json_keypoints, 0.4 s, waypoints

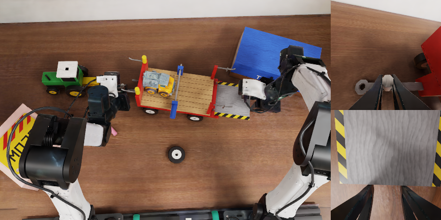R 355 -277 65, 3 31 -95, 99 -17 -2, 41. L 441 153 46, 82 -30 -48, -19 -95 26, 14. Camera 23 28 898, 36 -2 -93, -4 -100 0
{"right": {"points": [351.3, -314.6, 179.0, 325.2, -272.1, 65.8, 384.9, -282.2, 64.4]}, "left": {"points": [342.1, 188.8, 104.4, 437.5, 136.7, 50.8, 444.1, 168.9, 42.0]}}

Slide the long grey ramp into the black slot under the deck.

{"right": {"points": [359.4, -251.4, 191.5, 334.4, -219.7, 74.6, 393.4, -232.1, 74.1]}, "left": {"points": [342.0, 188.9, 104.3, 437.8, 138.8, 50.2, 443.6, 166.9, 42.5]}}
